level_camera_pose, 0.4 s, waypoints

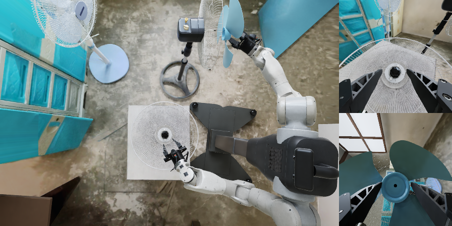R 361 1008 559, -79 -2 61, -1 100 3, 74. L -6 1102 -96, -40 63 67, 86 0 51, 61. Camera 1231, 0 100 9, 100 0 0
R590752390421498561499600503074 L498775226460563567586500551061

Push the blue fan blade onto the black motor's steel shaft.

R580751394421497561498600503056 L498776226460563567586500551062
